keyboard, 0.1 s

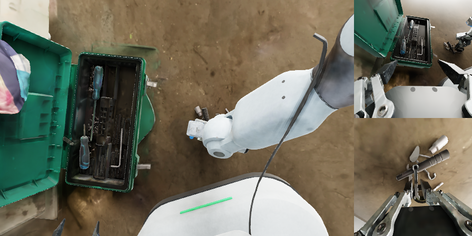R 29 823 -54, 0 100 0, 20 0 98, 22. L -353 555 -295, 0 64 76, 100 0 1, 101. Camera 849, -15 99 -2, 99 15 0

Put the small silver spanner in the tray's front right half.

R> x22
